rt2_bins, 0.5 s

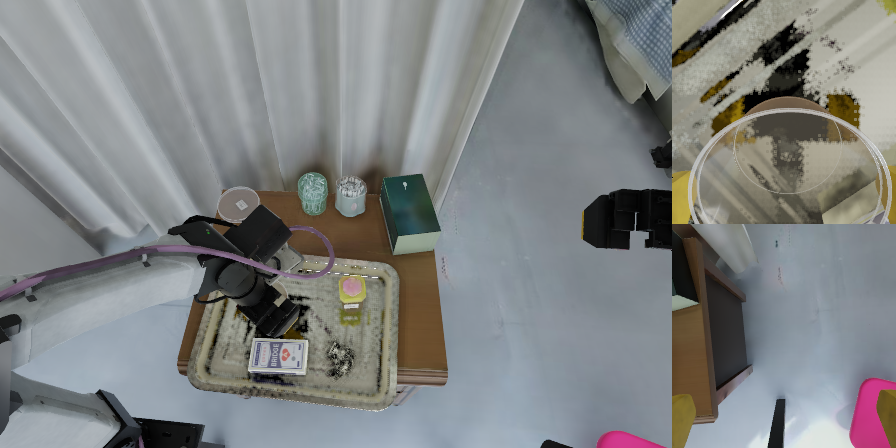R 278 -360 297, 45 0 -89, -2 -100 -1, 94. L 240 138 46, 14 -10 -98, -58 -81 0, 93. Camera 5 -13 697, 53 5 -85, 9 -100 0

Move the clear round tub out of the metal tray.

0 128 128 128 128 128 128 0 128 128 128 128 128 127 15
